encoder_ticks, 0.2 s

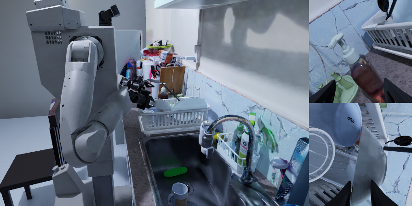R joints 2 -53 48 146 68 -30 40, 337 -38 398, 73 50 -46, 35 30 89, 26. L joints -56 46 19 -131 8 -12 4, 374 295 389, 87 -49 -10, -46 -71 -54, 63. Camera 168 -1190 826, 14 93 -34, 99 -15 0
2070,1448,2592,3708,2821,1704,2498,26,1415,2570,2261,557,2136,1914,2094,63

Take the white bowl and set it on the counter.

2097,1404,2574,3697,2780,1766,2393,12,1397,2561,2307,521,2076,1922,2100,59
